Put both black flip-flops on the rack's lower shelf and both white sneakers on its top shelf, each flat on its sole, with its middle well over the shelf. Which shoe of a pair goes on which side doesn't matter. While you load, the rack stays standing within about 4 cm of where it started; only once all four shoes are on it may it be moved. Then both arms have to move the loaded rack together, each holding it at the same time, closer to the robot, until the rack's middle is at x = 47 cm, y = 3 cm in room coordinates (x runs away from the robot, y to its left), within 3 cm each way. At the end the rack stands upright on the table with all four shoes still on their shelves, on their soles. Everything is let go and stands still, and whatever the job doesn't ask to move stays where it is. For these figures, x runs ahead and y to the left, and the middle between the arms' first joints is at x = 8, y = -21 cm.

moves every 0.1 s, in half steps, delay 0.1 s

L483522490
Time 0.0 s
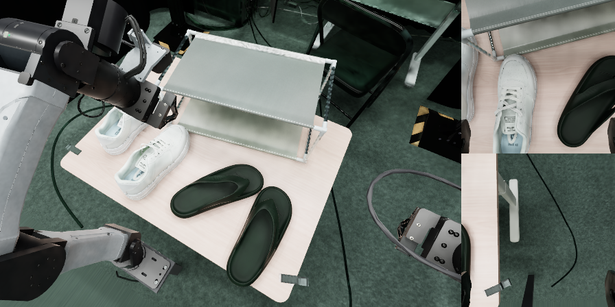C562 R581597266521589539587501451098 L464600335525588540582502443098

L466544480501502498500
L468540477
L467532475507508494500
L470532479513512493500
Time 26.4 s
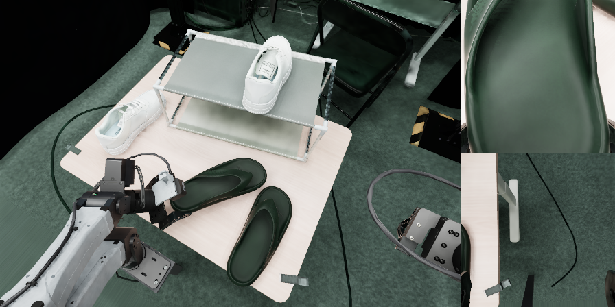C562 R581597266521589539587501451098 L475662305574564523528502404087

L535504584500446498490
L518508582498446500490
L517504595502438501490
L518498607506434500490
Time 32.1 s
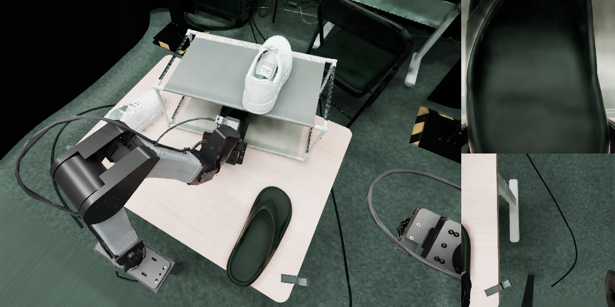C562 R581597266521589539587501451098 L502668355527564572593503462087

L496510493498502500511
L494514491
L493516487495502503500
L493518487493502506500
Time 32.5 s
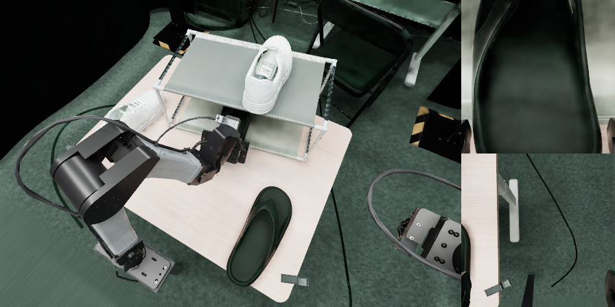C562 R581597266521589539587501451098 L502667356528562573593502462097

R479516497502500500500 L486496468495502503500
R457530494505500497500 L479474448495502503500
R457528492505500497500 L481470449
R455524493511502493500 L470450464498504500500
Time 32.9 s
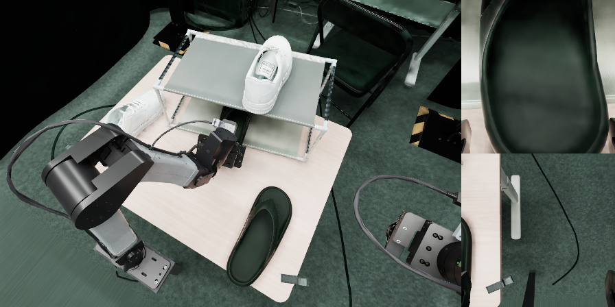C562 R575602265519590539588502453098 L499666351528564572592503462097

R458526496513504493500 L452450473497504503500
R447542495511504493500 L435454469491508506500
R445540495513506493500 L422456478489510507500
R448538497515508492500 L421466482488512509500
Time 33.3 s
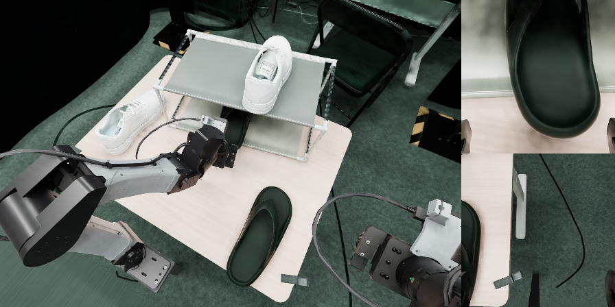C562 R565608263520588543590501456098 L491655349529563572592501462097

R450538498515510492500 L419480481486516510500
R473524500511512495500 L449496476486516510500
R475524500511514495500 L449496478486518510500
R469528499513514493500 L446492482485518508500
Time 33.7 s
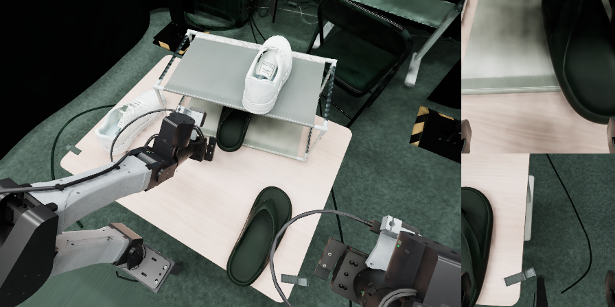C562 R555614261522585548590501457098 L477652349529567568592502460097

R451542496513510493500 L429482489487516507500
R472528495511514495500 L452478489493514504500
R478522495513518495500 L461472491495518503500
R474526496515520494500 L456466497494520501500
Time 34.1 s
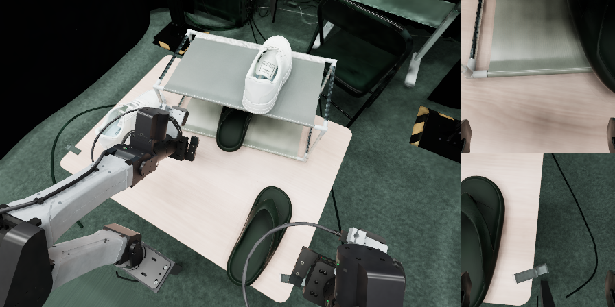C562 R546620260523583552591501458098 L465651348527572564591502459097

R453542495513514493500 L437458503494518501500
R476528496513518495500 L457462502498516500500
R483524496515522494500 L465464499498520500500
R480526495517524494500 L460468496496520501500
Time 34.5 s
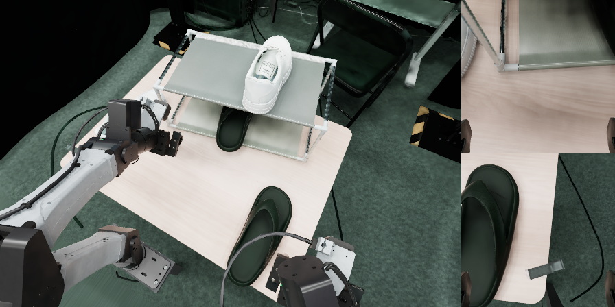C562 R537627258523581554591501459098 L454648350528574561590501457097

R457538492517516492500 L439460503496518501500
R478528493513518495500 L459466502498516500500
R484528494513522493500 L465474499496520501500
R482528492515524492500 L458480496492520500500
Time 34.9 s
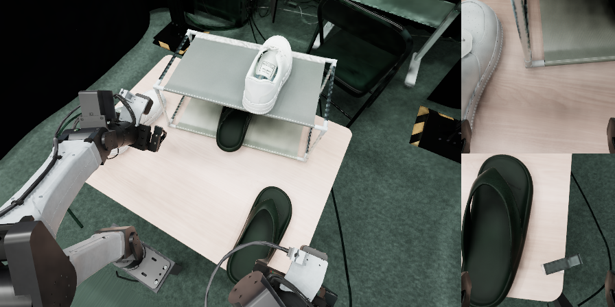C562 R528633257524578557591501459098 L443645351528576559590502456097

R462540489516516490500 L438474501492518500500
R482530492514516490500 L457476500496516499500
R483526496517518494500 L464478497496518499500
R473524499520516497500 L459482494496518499500
